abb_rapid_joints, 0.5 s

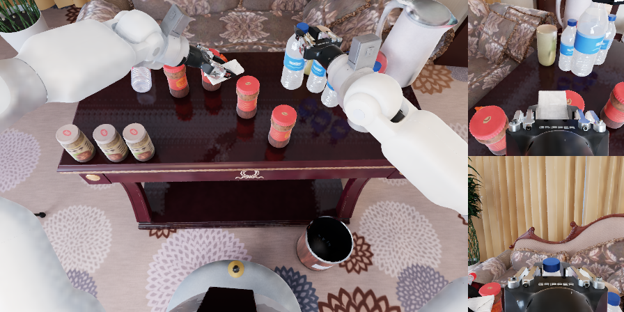R joints 20 35 -41 102 93 -20 26, 709 -134 303, 92 37 -16, 37 -93 -3, 29. L joints 118 66 -63 -72 -113 14 33, 692 46 175, 41 -63 -66, -83 -55 1, 50. Camera 74 -1 764, 49 3 -87, 5 -100 0
T_ROB_R: MoveAbsJ [19.5,34.9,-41.2,102.3,93.3,-19.8,25.6], vmax, fine, tool0;
T_ROB_R: g_MoveTo 29.4;
T_ROB_L: MoveAbsJ [118.0,66.0,-63.3,-71.7,-112.9,13.8,33.3], vmax, fine, tool0;
T_ROB_L: g_MoveTo 49.7;

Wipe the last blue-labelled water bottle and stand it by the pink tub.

T_ROB_R: MoveAbsJ [16.2,24.8,-40.8,111.5,95.4,-16.8,33.5], vmax, fine, tool0;
T_ROB_R: g_MoveTo 0.0;
T_ROB_L: MoveAbsJ [114.3,64.0,-63.2,-76.6,-111.1,12.7,34.7], vmax, fine, tool0;
T_ROB_L: g_MoveTo 6.7;
